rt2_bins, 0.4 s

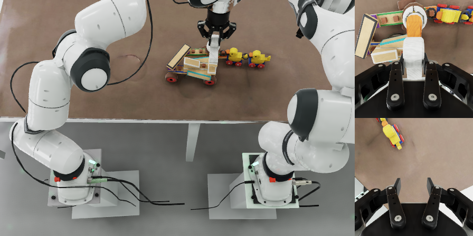R 444 -478 218, 1 0 -100, 84 -55 0, 55. L 406 -153 195, -15 -1 -99, -8 -100 2, 32. Camera -275 -21 1153, 36 0 -93, 1 -100 0

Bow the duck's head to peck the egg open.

0 128 128 128 128 128 128 92 128 127 128 128 128 128 255
